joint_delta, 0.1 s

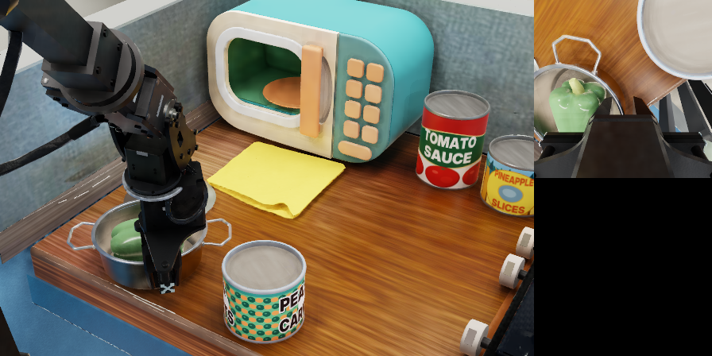R joints 22 -9 51 5 36 62, 209 97 30, 16 15 -98, -67 -71 -22, 18. Camera -135 -243 402, 70 49 -52, 57 -82 0

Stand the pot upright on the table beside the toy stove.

R504510494499513496501
